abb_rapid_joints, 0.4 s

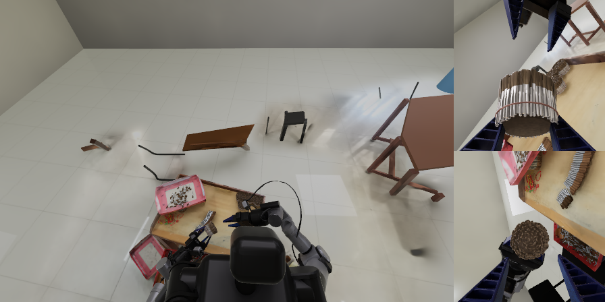R joints -32 -33 26 -115 -83 66 -39, 303 72 238, 5 88 -47, -7 -47 -88, 60. L joints 32 38 -7 -112 155 42 -94, 277 173 194, 71 -70 3, -49 -53 -69, 48. Camera -45 49 1302, 63 3 -77, 3 -100 -1
T_ROB_R: MoveAbsJ [-31.6,-32.7,25.7,-114.7,-83.3,65.8,-39.0], vmax, fine, tool0;
T_ROB_R: g_MoveTo 60.5;
T_ROB_L: MoveAbsJ [32.5,38.0,-7.0,-111.9,154.8,41.9,-93.8], vmax, fine, tool0;
T_ROB_L: g_MoveTo 47.8;

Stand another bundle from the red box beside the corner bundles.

T_ROB_R: MoveAbsJ [-29.8,-32.1,25.1,-116.2,-84.7,64.9,-39.0], vmax, fine, tool0;
T_ROB_L: MoveAbsJ [32.1,36.5,-8.0,-114.5,156.5,38.7,-96.4], vmax, fine, tool0;
T_ROB_L: g_MoveTo 4.4;
